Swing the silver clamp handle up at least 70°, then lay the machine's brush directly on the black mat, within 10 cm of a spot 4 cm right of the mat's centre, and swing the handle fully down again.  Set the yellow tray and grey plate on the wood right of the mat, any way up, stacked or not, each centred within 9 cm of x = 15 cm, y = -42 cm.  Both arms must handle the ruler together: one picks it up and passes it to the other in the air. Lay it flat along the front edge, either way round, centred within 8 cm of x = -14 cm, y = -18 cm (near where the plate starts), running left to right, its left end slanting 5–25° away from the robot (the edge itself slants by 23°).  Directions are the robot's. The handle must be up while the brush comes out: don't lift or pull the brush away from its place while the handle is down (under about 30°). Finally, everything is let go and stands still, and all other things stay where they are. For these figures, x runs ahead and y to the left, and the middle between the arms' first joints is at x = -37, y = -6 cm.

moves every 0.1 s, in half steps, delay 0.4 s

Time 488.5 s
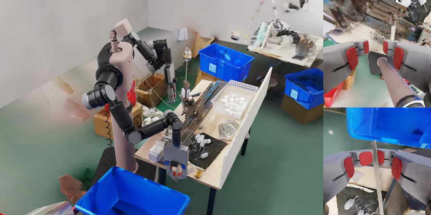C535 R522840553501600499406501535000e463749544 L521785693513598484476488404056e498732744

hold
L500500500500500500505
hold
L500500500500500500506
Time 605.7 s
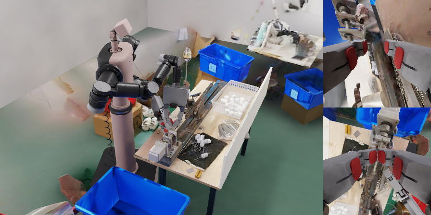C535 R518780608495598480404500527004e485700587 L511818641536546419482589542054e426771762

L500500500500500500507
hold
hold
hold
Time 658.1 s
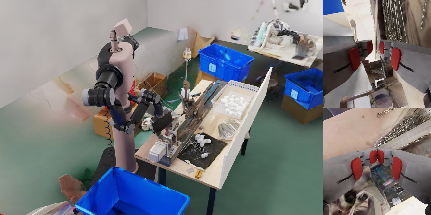C535 R507832634514596522579475557009e450763582 L527820680585514450500596527033e403762756

L505500498
L505500498501500498507
L504500497
L505500496
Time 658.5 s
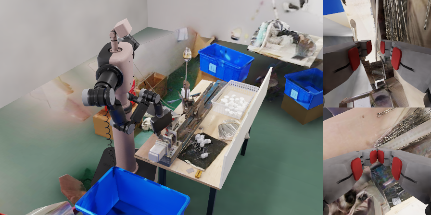C535 R507832634514596522579475557009e450763582 L528820680585514450500596527024e404762756

L504500497
L505500498
L505502498500500500506
L505500498e507504508
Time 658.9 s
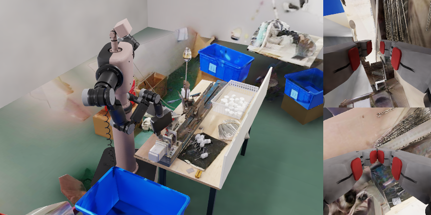C535 R507832634514596522579475557009e450763582 L528820679585514450500596527033e405763756

L504500497
L505500496500500500507
L504500497
L504500497
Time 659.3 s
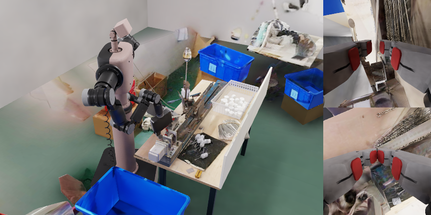C535 R507832634514596522579475557009e450763582 L529820679585514450500596527026e405763755

L504500497
hold
L502500501500500500507
hold
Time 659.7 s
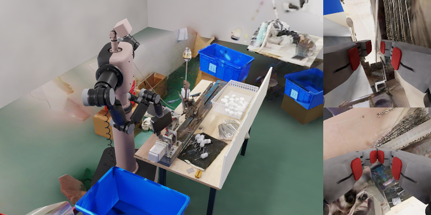C535 R507832634514596522579475557009e450763582 L530820678585514450500596527032e406763756

hold
L500500500500500500506
hold
L500500500500500500506
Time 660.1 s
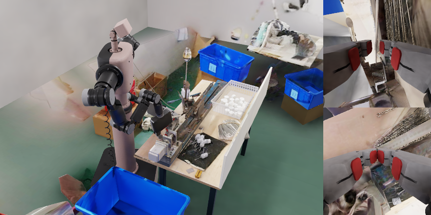C535 R507832634514596522579475557009e450763582 L530820678585514450500596527028e406764756

hold
hold
L500500500500500500507
hold
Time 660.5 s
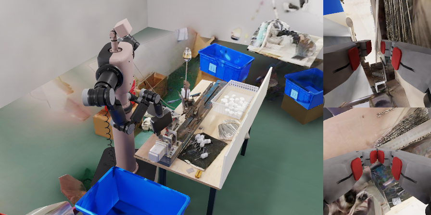C535 R507832634514596522579475557009e450763582 L530820678585514450500596527031e406764756

L500500500500500500505
hold
hold
L500500500500500500507
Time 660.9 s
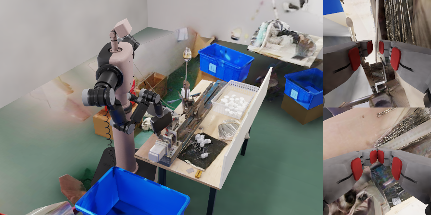C535 R507832634514596522579475557009e450763582 L530820678585514450500596527032e406764756

hold
hold
L501500498500500500505
hold
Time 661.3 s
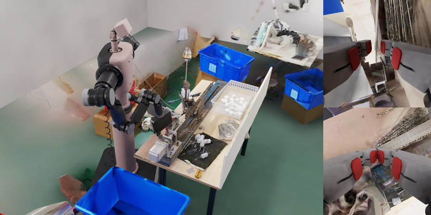C535 R507832634514596522579475557009e450763582 L530820678585514450500596527028e406764756

L500500500500500500506
hold
hold
L500500500500500500507
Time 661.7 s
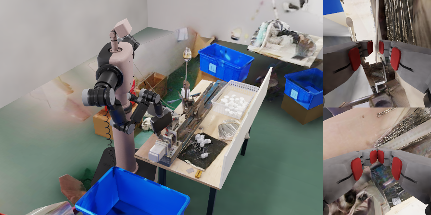C535 R507832634514596522579475557009e450763582 L531820678585514450500596527033e406764755

hold
L500500500500500500505
hold
hold
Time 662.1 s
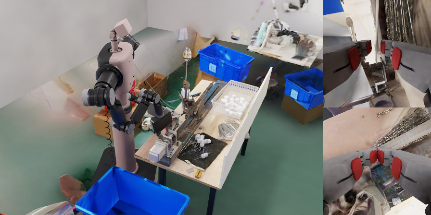C535 R507832634514596522579475557009e450763582 L531820678585514450500596527025e407764755

L500500500500500500508
hold
hold
hold
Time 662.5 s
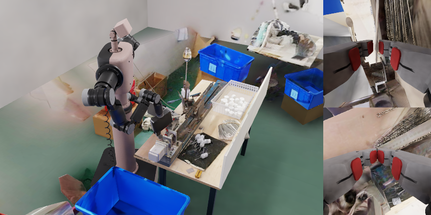C535 R507832634514596522579475557009e450763582 L531820678585514450500596527033e407764755

hold
L500500500500500500506
hold
hold
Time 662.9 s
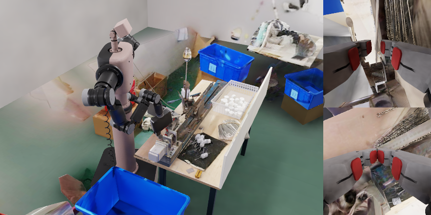C535 R507832634514596522579475557009e450763582 L531820678585514450500596527024e407764755

L500500500500500500507
hold
L500500500500500500505
hold
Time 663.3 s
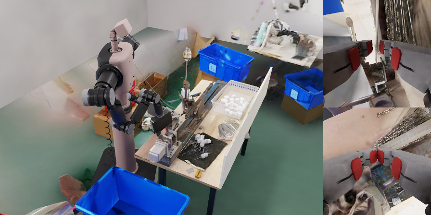C535 R507832634514596522579475557009e450763582 L531820678585514450500596527032e407764755

hold
L500500500500500500508
hold
hold
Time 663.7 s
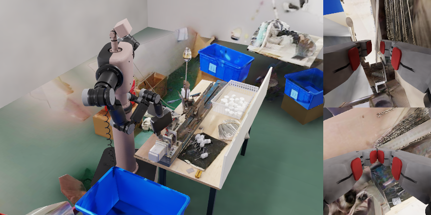C535 R507832634514596522579475557009e450763582 L531820678585514450500596527024e407764755

hold
hold
L500500500500500500507
hold
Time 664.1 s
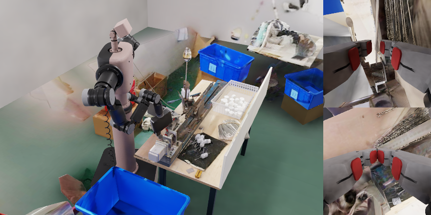C535 R507832634514596522579475557009e450763582 L531820678585514450500596527032e407764755

hold
L500500500500500500507
hold
L500500500500500500505
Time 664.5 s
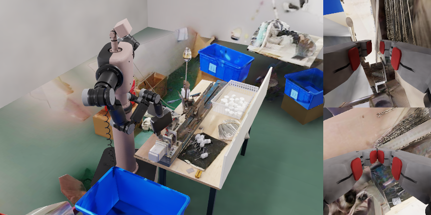C535 R507832634514596522579475557009e450763582 L531820678585514450500596527026e407764755

hold
hold
L500500500500500500507
hold
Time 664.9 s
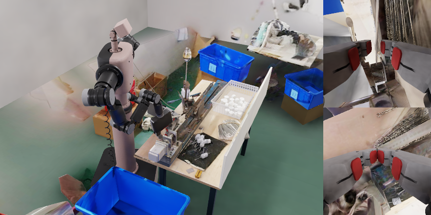C535 R507832634514596522579475557009e450763582 L531820678585514450500596527033e407764755

hold
L500500500500500500505
hold
L500500500500500500506
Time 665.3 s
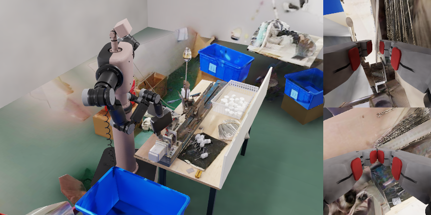C535 R507832634514596522579475557009e450763582 L531820678585514450500596527029e407764755

L500500500500500500494
L500500500500500500495
L500500500500500500509
hold
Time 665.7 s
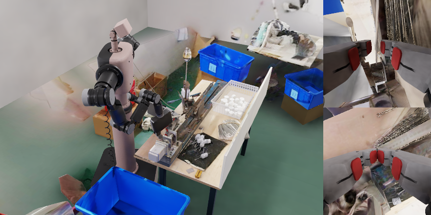C535 R507832634514596522579475557009e450763582 L531820678585514450500596527031e407764755

hold
hold
hold
hold
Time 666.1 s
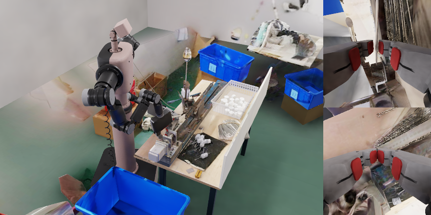C535 R507832634514596522579475557009e450763582 L531820678585514450501596528024e407764755

hold
hold
L500500500500500500505
hold
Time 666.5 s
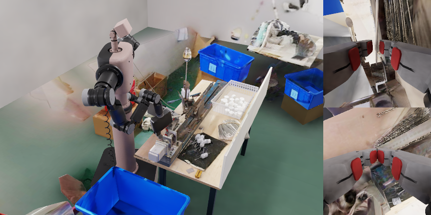C535 R507832634514596522579475557009e450763582 L531820678585514450501596528025e407764755

hold
L500500500500500500505
hold
hold
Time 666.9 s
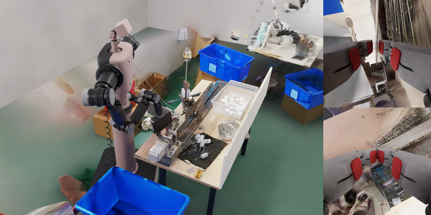C535 R507832634514596522579475557009e450763582 L531820678585514450501596528020e407764755

hold
hold
hold
hold
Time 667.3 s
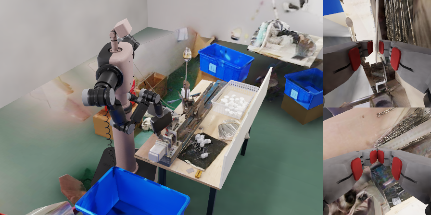C535 R507832634514596522579475557009e450763582 L531820678585514450501596528026e407764755

hold
L500500500500500500505
hold
hold
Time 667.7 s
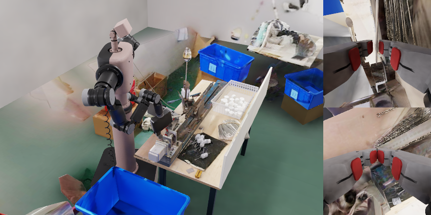C535 R507832634514596522579475557009e450763582 L531820678585514450501596528020e407764755

hold
hold
hold
hold
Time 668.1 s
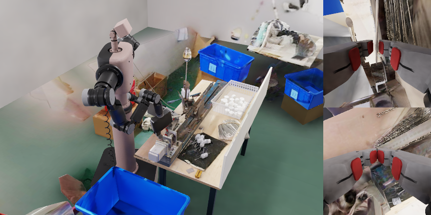C535 R507832634514596522579475557009e450763582 L531820678585514450501596528026e407764755

hold
L500500500500500500505
hold
hold
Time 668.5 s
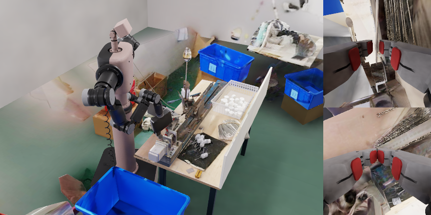C535 R507832634514596522579475557009e450763582 L531820678585514450501596528020e407764755

L500500500500500500505
hold
hold
hold
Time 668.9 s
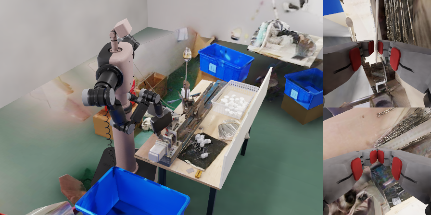C535 R507832634514596522579475557009e450763582 L531820678585514450501596528027e407764755

hold
hold
hold
hold
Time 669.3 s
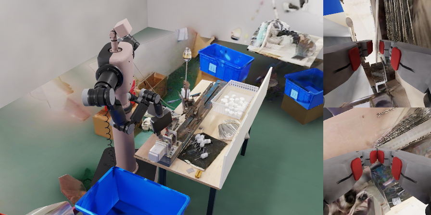C535 R507832634514596522579475557009e450763582 L531820678585514450501596528021e407764755

hold
hold
L500500500500500500496
hold
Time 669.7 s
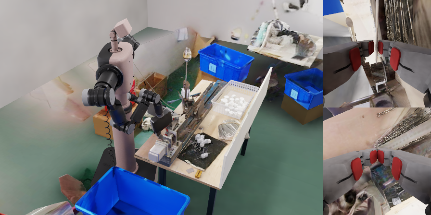C535 R507832634514596522579475557009e450763582 L531820678585514450501596528026e407764755

hold
hold
hold
hold
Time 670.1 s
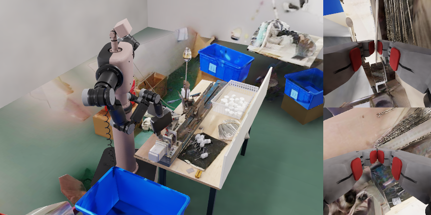C535 R507832634514596522579475557009e450763582 L531820678585514450501596528021e407764755

hold
hold
hold
hold
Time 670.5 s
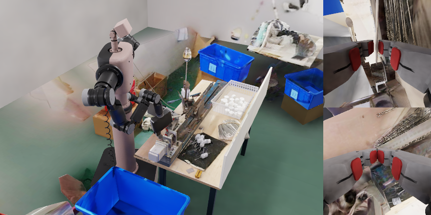C535 R507832634514596522579475557009e450763582 L531820678585514450501596528016e407764755

hold
hold
hold
hold
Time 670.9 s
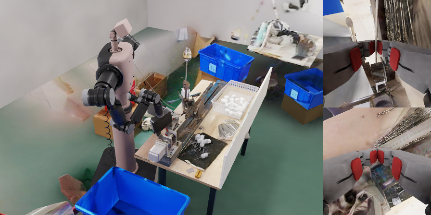C535 R507832634514596522579475557009e450763582 L531820678585514450501596528021e407764755

hold
hold
hold
hold
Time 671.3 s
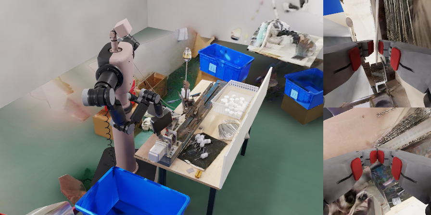C535 R507832634514596522579475557009e450763582 L531820678585514450501596528020e407764755

hold
hold
hold
hold
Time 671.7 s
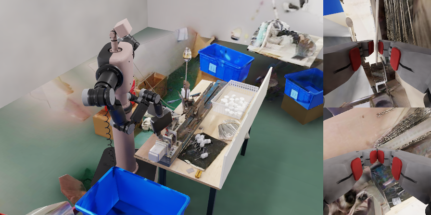C535 R507832634514596522579475557009e450763582 L531820678585514450501596528016e407764755

hold
hold
hold
hold
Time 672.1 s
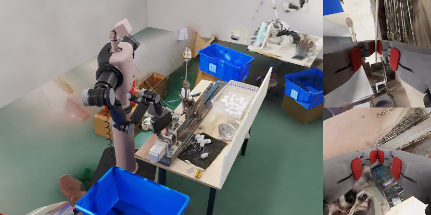C535 R507832634514596522579475557009e450763582 L531820678585514450501596528021e407764755

hold
hold
hold
hold
